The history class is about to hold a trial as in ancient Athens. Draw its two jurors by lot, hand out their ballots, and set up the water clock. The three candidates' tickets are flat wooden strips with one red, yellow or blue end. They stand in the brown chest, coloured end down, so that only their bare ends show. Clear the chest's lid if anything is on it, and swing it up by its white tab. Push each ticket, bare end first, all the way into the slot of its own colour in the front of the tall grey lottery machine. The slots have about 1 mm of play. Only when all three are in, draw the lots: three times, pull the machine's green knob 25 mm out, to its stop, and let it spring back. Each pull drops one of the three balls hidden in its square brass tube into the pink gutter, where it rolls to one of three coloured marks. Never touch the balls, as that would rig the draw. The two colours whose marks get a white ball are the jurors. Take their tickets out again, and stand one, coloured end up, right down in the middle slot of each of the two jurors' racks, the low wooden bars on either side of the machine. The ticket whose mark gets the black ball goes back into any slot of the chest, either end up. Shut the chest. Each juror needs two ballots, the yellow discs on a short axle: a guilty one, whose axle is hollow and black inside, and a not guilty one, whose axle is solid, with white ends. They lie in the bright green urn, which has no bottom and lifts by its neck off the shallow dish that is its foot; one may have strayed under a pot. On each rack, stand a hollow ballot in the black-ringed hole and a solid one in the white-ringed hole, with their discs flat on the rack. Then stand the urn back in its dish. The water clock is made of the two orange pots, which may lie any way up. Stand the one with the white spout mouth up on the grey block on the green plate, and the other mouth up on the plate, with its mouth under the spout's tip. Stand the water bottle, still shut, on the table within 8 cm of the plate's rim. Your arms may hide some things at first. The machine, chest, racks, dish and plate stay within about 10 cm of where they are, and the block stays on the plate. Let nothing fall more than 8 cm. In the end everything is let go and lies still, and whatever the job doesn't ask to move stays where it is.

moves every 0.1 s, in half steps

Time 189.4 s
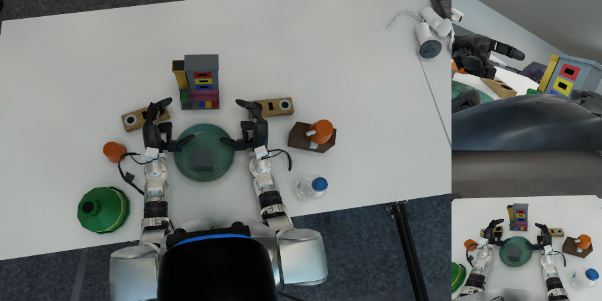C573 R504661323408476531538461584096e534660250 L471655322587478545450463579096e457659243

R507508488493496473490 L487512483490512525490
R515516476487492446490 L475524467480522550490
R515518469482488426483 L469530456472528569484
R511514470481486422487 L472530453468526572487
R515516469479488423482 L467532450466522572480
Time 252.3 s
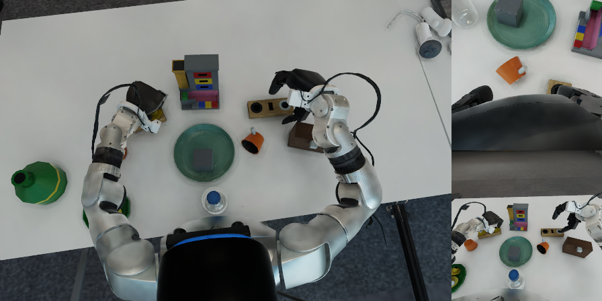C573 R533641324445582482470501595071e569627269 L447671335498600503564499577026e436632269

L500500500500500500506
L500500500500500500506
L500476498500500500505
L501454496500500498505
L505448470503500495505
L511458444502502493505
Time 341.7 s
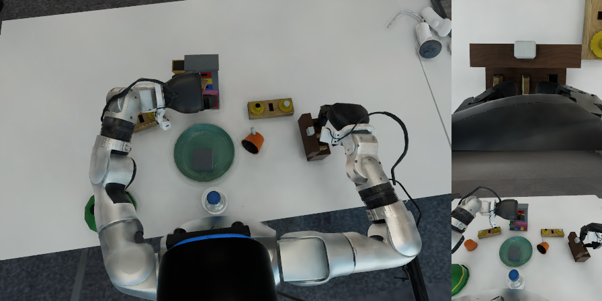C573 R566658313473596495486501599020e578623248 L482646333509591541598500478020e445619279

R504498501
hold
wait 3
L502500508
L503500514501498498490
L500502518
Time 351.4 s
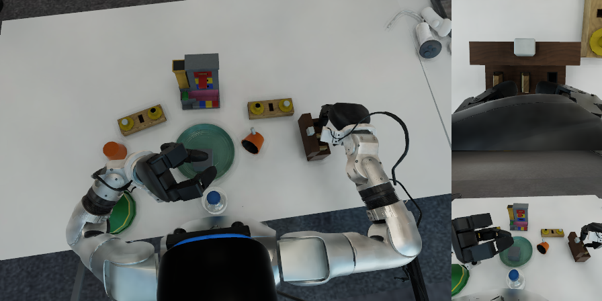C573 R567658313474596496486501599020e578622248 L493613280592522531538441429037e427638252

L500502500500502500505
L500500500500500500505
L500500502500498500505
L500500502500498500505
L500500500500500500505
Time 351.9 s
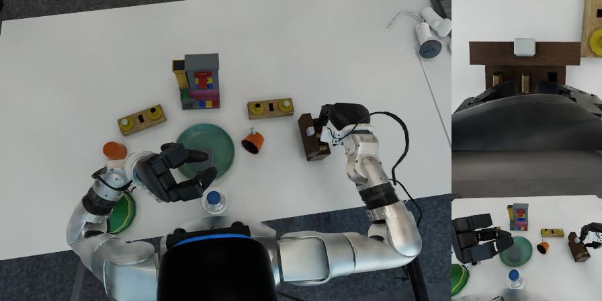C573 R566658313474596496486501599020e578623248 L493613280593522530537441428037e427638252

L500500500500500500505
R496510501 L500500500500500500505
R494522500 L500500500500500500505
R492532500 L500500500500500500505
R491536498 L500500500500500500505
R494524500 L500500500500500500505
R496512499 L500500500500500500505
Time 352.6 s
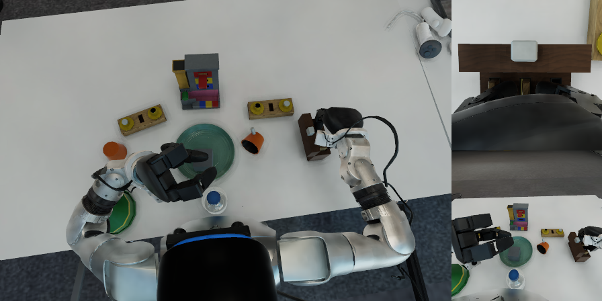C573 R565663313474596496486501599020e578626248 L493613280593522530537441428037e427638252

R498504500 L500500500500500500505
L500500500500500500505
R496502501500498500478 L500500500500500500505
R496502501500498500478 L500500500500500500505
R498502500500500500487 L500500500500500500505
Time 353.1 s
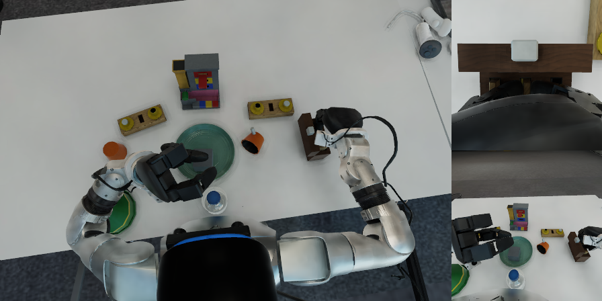C573 R565663313474597496486501599007e578625248 L493613280593522530537441428037e427638252

L500500500500500500505
L500500500500500500505
L500500500500500500505
R498478499 L500500500500500500505
R498456499 L500500500500500500505
R498436499 L500500500500500500505
R498432500 L500500500500500500505
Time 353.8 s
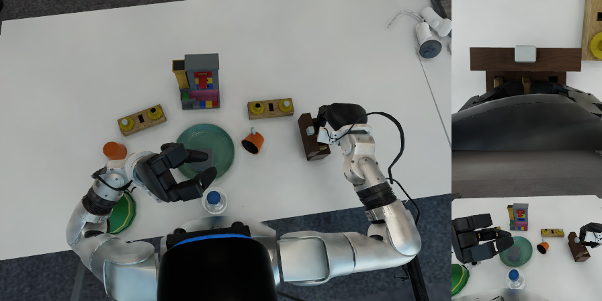C573 R565657313475597496486501599007e578622248 L493613280593522530537441428037e427638252

R498432500 L500500500500500500505
R500432498 L500500500500500500505
R500452500 L500500500500500500505
R500474500 L500500500500500500505
R500492500 L500500500500500500505
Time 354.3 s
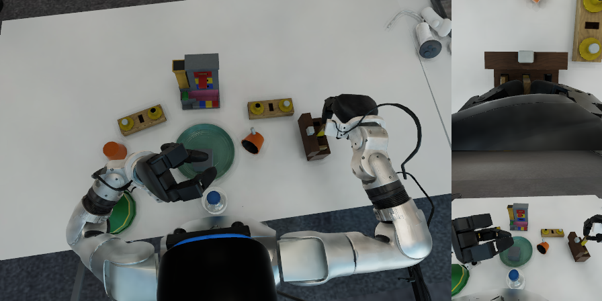C573 R565647313474596496486501599007e579617248 L493613280593522530537441428037e427638252

R500494500 L500500500500500500505
R500494500 L500500500500500500505
R500494500 L500500500500500500505
R500496500 L500500500500500500505
L500500500500500500505
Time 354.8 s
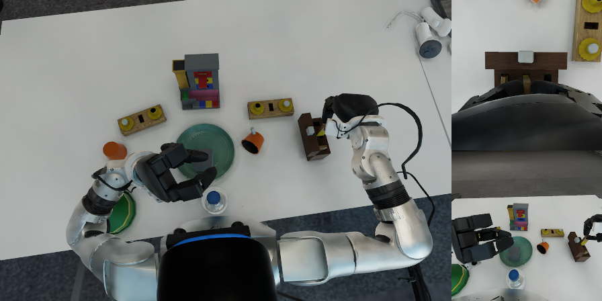C573 R565647313474596496486501599007e579617248 L493613280593522530537441428037e428638252

L500500500500500500505
L500500500500500500505
L500500500500500500505
R503480497500490508496 L529506509500500500505
R507458494500480518496 L556514519500500500505
R509442494500474527496 L546514518500498502505
R504436493501472531496 L519512512499496504505
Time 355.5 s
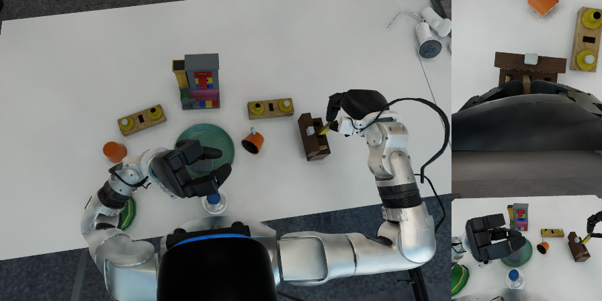C573 R565641312467594493477500597007e579616247 L499614282593521529536440428037e432641256

R495434489502466534496 L503506505501498504505
R486436485501462539496 L502502501500500502505
R472438480501456545496 L502502501502500501505
R461448475498450550496 L502500500502500501505
R447452470495444555496 L500500500502500501505
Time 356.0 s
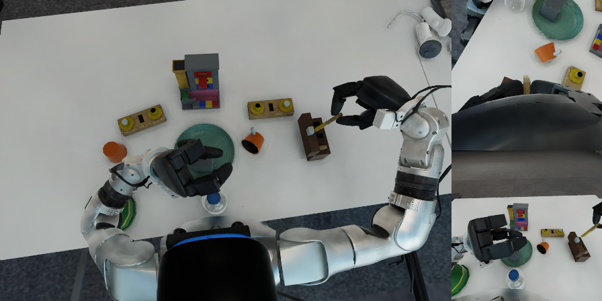C573 R560624309442579479449484584007e578617253 L500615282593522530538441429037e432641257

R440452467496442557496 L500500500500500500505
R432454465496440559496 L500500500500500500505
R425456465496440561496 L500500500500500500505
R417458465496438561496 L500500500500500500505
R410460462496438559496 L500500500500500500505
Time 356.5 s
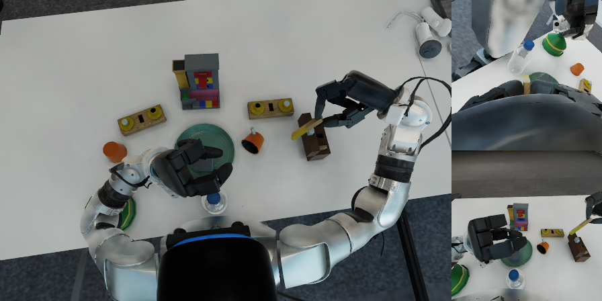C573 R545614302428548449431456557007e573625262 L500615282593523530538441429037e432641257

R396468462498438558496 L500500500500500500505
R385478460497438556496 L500500500500500500505
R375492461498444552496 L500500500500500500505
R373504461499448548496 L500500500500500500505
R415506474501468529496 L500500500500500500505
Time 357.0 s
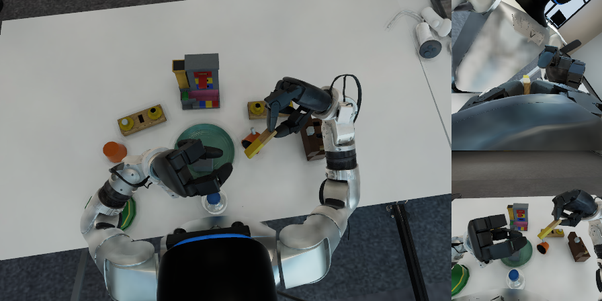C573 R520611295441519422437429530007e563636270 L500615282593523530538441429037e432641257

R459502485503484512496 L500500500500500500505
R488500495 L500500500500500500505
R490500494 L500500500500500500505
R493500496 L500500500500500500505
R493500496 L500500500500500500505
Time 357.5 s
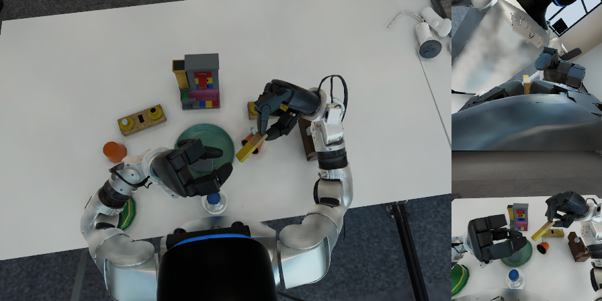C573 R518611294443519420437427527007e561638271 L500615282593523530538441429037e432641257

R495498495 L500500500500500500505
R497498497 L500500500500500500505
L500500500500500500505
L500500500500500500505
L500500500500500500505
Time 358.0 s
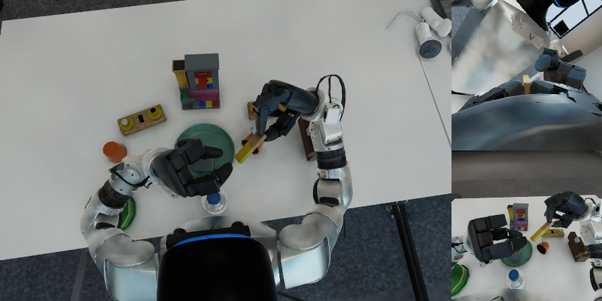C573 R517611294444519419437427526007e561638271 L500615282593523530538441429037e432641257

L500500500500500500505
L511502503499502502505
L520506507499504504505
L525510510497504505505
L523512509496502507505
L520510507497502505505
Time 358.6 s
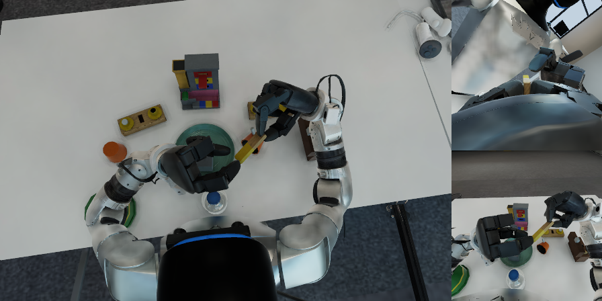C573 R517611294444519419437427526007e561638271 L504615284593525528537441428037e435641260

L511508503499502504505
L511508503499502504505
L511506503499502504505
L516506506497502505505
L516506506497502505505
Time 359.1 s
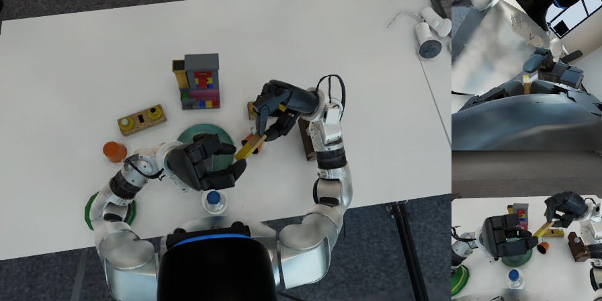C573 R517611294444519419437427526007e561638271 L507616285593527526537442428037e437641262

L509506504499502502505
L504504501499500502505
L502502500500500500505
L501500498500502500505
L500500498500502500461
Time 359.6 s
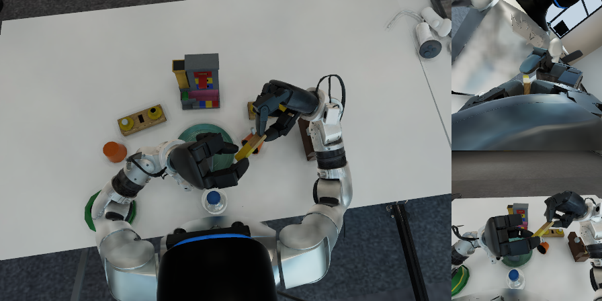C573 R517611294444519419437427526007e561638271 L507617285592528526538442428037e438641263

L500500500500500500461
L500500500500500500475
L500500500500500500483
L500500500500500500483
L500500500500500500483
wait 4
R500500500500500500526
R500500500500500500526
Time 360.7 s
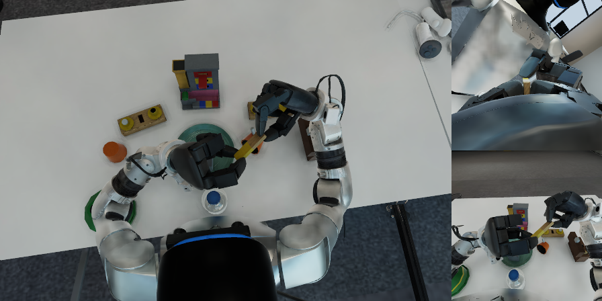C573 R517611294444519419437427526011e561638271 L507617285593528525537442428021e438641263

R500500500500500500520
R500500500500500498514
R500500500500500500510
R500500500500500500508
R500500500500500500507
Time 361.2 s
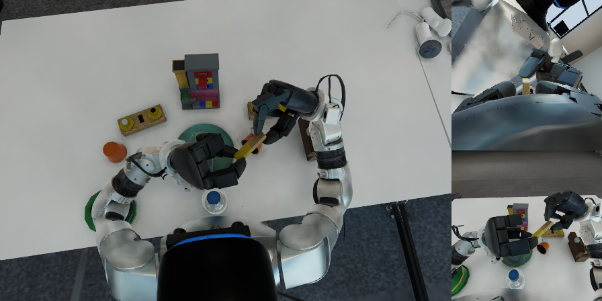C573 R517611294444519419437427526022e560638271 L507617285593528525537442428021e438641263

R500500500500500500506
R500500500500500500505
R514496521500500500505
R529490540500500500505
R526494537498502500505
R515500519498502500505
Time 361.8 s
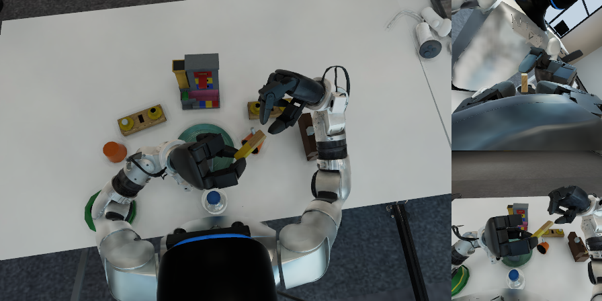C573 R520610299444519419437427526022e559635274 L507617285593528525537442428021e437641263

R505504503498500500505
R502500501500500500505
R502500500500500500505
R500500500500500500505
R543518506501516485500 L483532508494484524490
R583536512501530471500 L467566516487468548490
R607552517500542459500 L454582540484460560490
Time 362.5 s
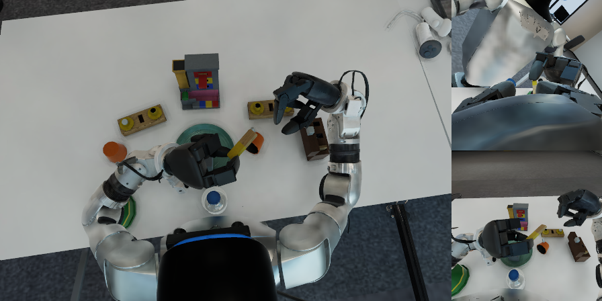C573 R527613300440523424434432532022e563634272 L504623287585542533552446434021e434639260

R607558517501546454500 L453576561485464557490
R600564514500552449500 L452574582485464555490
R594568514501554446500 L450574591484464553490
R585570512501556444496 L451574594484466551490
R581568513503556444500 L450572599486466551490
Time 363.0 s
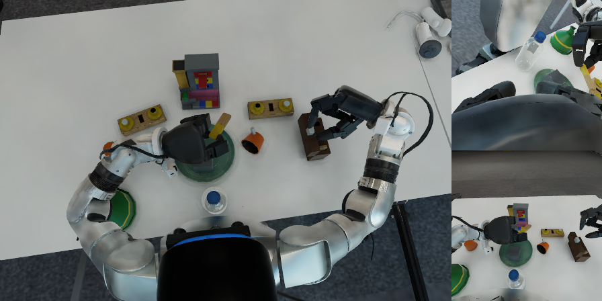C573 R550629303429551452431463562022e573629260 L493641306545577546588473460021e431632263

R575568512502556442500 L454564598488470544490
R571566511504556443500 L457556593489474538490
R563564511504554441500 L462546586491478531490
R556560511506552441500 L464538581493482529490
R548558513506554441500 L471528575495486522490
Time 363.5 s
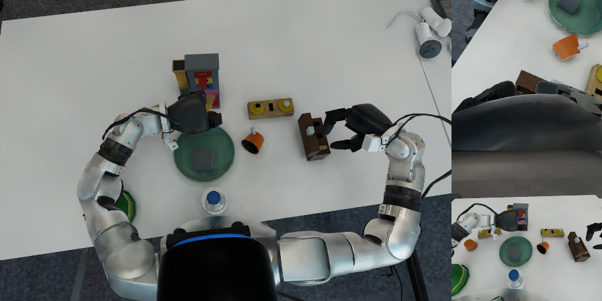C573 R565646303443580478453491588022e578625247 L486651325516588545597494477021e438627273

R542558512506556441500e509472446 L473520575496488516490
R522554513508556440495e506478457 L479512548498492509490
R503552512507554438495 L483506523500494506490
R499530511508536459500 L491498506
R507514502505520478500 L499492502
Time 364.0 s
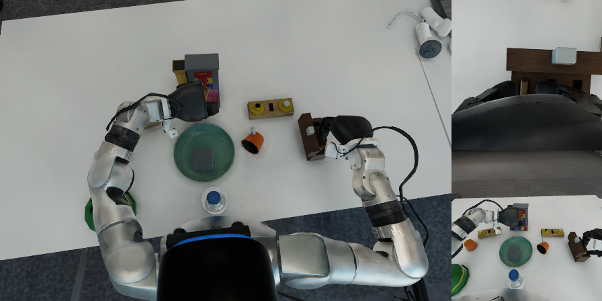C573 R566658305471596494483501599020e579622239 L483654332510589544598499481021e443624277

R513502501502508491500 L499492502
R510500500500502494500 L499492502
R510500500500502494500 L499492502
R510500500500502494500 L500492502
R508500500 L500494502
